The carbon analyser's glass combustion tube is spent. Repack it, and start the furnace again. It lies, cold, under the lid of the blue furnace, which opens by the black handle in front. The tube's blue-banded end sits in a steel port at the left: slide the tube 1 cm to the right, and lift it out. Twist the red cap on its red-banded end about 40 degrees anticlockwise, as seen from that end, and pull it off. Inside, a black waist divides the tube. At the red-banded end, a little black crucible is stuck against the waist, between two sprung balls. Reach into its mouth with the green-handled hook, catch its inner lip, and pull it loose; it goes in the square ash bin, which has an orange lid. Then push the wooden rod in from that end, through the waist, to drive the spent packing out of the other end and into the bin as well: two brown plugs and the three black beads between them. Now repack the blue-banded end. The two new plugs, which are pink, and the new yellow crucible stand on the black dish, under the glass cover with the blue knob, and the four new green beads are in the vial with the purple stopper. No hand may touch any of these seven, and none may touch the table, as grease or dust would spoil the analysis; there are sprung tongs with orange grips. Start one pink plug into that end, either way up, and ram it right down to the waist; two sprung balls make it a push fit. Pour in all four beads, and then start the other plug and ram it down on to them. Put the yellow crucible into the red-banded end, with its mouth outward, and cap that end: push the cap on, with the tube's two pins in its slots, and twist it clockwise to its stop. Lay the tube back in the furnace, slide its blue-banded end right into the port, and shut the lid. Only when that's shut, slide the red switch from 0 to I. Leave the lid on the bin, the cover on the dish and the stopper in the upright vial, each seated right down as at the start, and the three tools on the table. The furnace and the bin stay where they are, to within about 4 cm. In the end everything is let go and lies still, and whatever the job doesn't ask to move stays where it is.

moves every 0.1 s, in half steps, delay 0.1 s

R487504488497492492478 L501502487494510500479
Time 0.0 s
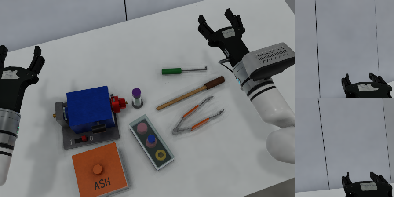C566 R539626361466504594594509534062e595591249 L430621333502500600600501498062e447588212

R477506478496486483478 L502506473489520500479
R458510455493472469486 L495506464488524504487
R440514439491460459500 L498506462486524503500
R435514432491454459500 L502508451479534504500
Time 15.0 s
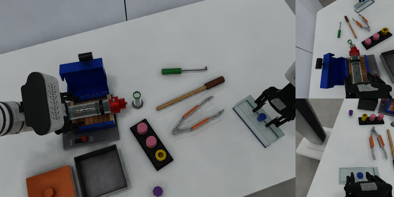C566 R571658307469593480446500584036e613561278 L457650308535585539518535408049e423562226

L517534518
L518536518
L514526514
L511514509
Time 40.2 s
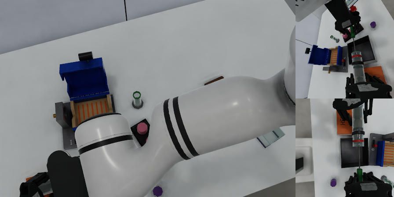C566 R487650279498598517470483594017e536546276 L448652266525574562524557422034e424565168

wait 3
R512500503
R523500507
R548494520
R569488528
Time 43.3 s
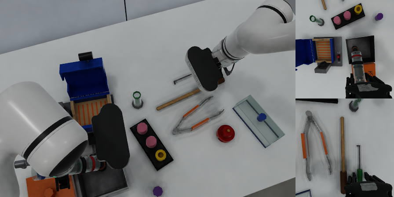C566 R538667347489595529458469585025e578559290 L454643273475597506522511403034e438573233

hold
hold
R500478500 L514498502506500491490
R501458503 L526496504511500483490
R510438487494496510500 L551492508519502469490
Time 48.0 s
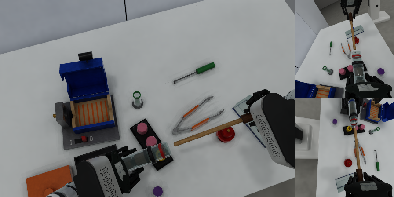C566 R553632297486596523465474590019e613530287 L493650278550571549537533413034e437585187

hold
hold
R485506500499500502490
R469514496
R447518487
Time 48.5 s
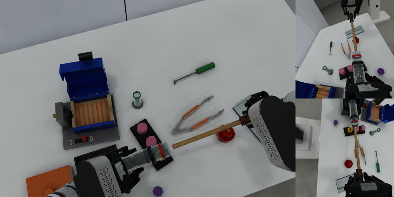C566 R551632297485596522464474590019e611531288 L493650278550571549537533413034e437585187

R437520481
R439518480
R452514485
R460512488
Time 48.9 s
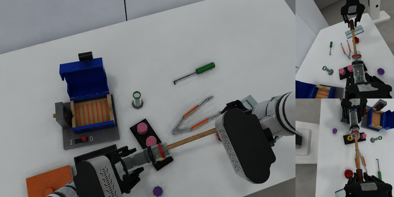C566 R540636293485596522465474590019e600539292 L493650278550571549537533413034e437585187

R461512491
R460512488
R458512487
R456512486
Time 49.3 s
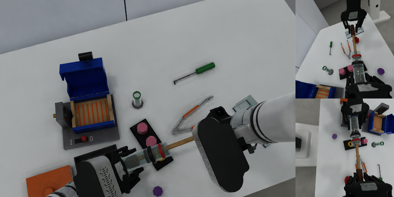C566 R532638291486596522465474590019e590543294 L493650278550571549537533413034e437585187

R456512486
R458512487
R460512488
R463510489
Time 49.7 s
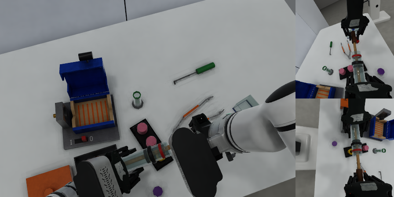C566 R523640288485596522464474590019e582547294 L493650278550571549537533413034e437585187

R465508490499500502490
R481504494
R492502499
hold
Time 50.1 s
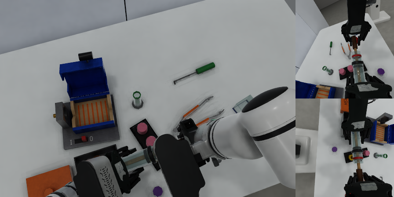C566 R518641286485596522464474590019e576549293 L493650278551571549537533413034e437585187

hold
hold
hold
hold
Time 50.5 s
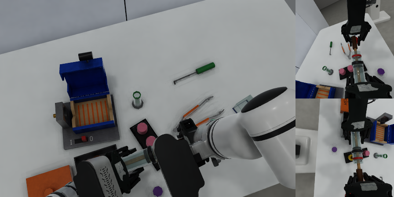C566 R518642287485596522465474590019e577549293 L493650278551571549537533413034e437585187

R521494506
R540490512
R573482523
R592474529
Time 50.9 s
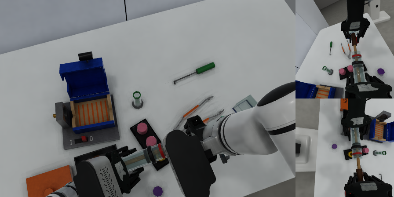C566 R524640288484596522464474590019e583546293 L493650278551571549537533413034e437585187

R604472531
R602472531
R602474531
R601474532
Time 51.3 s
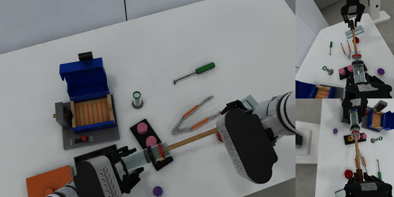C566 R543635294484596522464474589019e603537291 L493650278551571549537533413034e437585187

R560504561498498506490
R517536591495496513490
R490554610493498517490 L497492503492490488490
R479560610493496517490 L491486507483478478490
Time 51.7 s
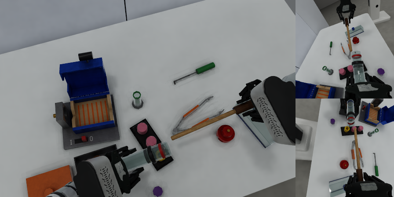C566 R551637307477596518460474588019e615532285 L493649278551571549539532413034e437585187

R470562611495496517490 L481476516469458459490
R472562612495498517490 L479466520457444442490
R477568590496500516490 L476460523447440433490
R484578567495502511490 L476460523444442430490
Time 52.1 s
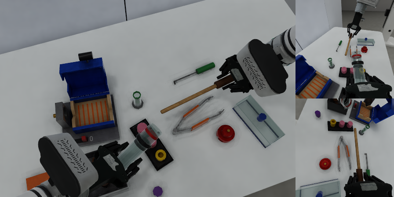C566 R545650329465593513456472585019e608545287 L491643281559564549569491428034e437585188

R494580530496502505490 L475460524443446432490
R500574511497506503490 L474462522439448432490
R501548498 L474462522436452433490
R502526496 L475462520436456435490
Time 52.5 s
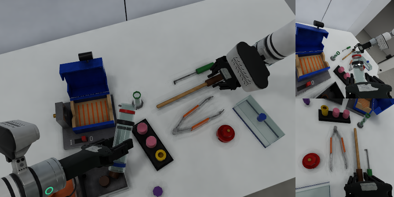C566 R544664335461592511457471586019e597559287 L486635286570553549569431476034e436585193

R500508500498500499514 L482472517454468453490
R498502499498500499513 L487480512471480471490
R497498501500500500509 L494490504484492485490e488492508
L495498502
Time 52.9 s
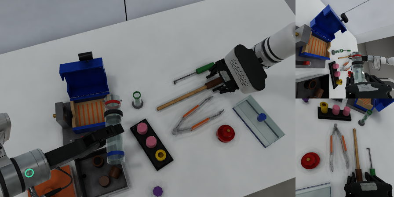C566 R544666335462592511458472586030e595561286 L484629289575545548545412513034e434584197

L496502498
hold
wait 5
R510480497 L500502500489494495490
R519460495 L502504501477488488490
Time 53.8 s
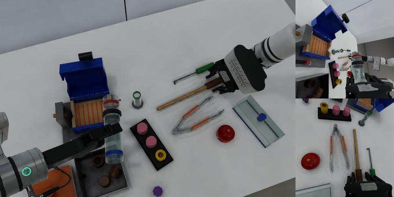C566 R544666335462592511458473587030e596560286 L483629289575546548544411516034e433583198

R519450486512468492530 L503508503453474477490
R510450476523438486530 L503510503434464467490
R489472468529414482520 L503510503428460464490
R477494467531402478500 L501510503424456465490
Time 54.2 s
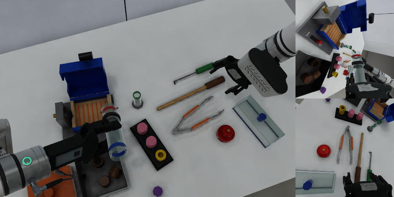C566 R547657332466593510432468566058e603553287 L484631289574549546517420558034e431582199

R470504466528398479500 L501512503424454465490
R470504466526396478500 L503510503426454466490
R475504466523398479500 L503510503428454469490
R473504465521396480500 L500510504430454470490
